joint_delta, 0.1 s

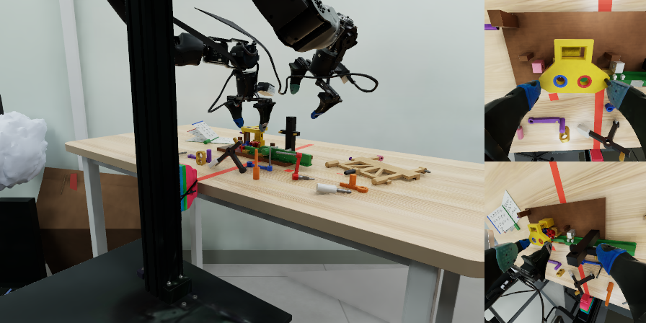R joints 47 18 -26 49 67 -20 -75, 404 -99 155, 19 52 -83, -27 -78 -56, 94. L joints -44 -1 42 48 -31 23 73, 368 47 82, 16 -2 -99, -11 -99 0, 81. Camera -400 -547 230, 75 61 -25, 63 -77 0

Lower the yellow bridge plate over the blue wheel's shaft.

R500500500500500500500501 L500495500499500500503459
